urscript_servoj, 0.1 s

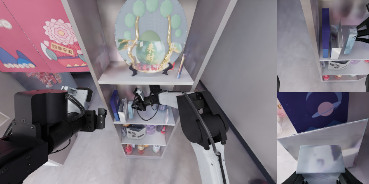R joints 18 135 95 -12 -58 -37, 465 79 142, 6 91 -42, 98 -13 -15, 34. L joints -8 46 52 -43 -7 -4, 269 203 326, 81 1 -59, 0 -100 -2, 97. Camera 53 5 630, 74 6 -67, 6 -100 -3
servoj([0.3085, 2.3546, 1.6630, -0.2078, -1.0089, -0.6435]) # right
rq_move(167) # right
servoj([-0.1404, 0.8015, 0.9152, -0.7441, -0.1223, -0.0670]) # left
rq_move(4) # left

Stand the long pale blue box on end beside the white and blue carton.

servoj([0.3275, 2.4741, 1.8470, -0.3158, -1.0371, -0.8680]) # right
rq_move(192) # right
servoj([-0.1296, 0.7993, 0.9271, -0.7472, -0.1048, -0.0697]) # left
rq_move(1) # left
